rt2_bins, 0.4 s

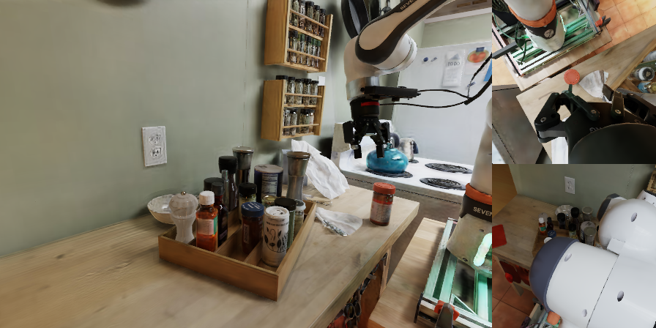R 269 12 194, -29 17 -94, 50 87 1, 75. Camera 59 753 327, 66 -71 -24, -73 -69 3

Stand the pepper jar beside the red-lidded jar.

0 141 171 134 125 123 98 41
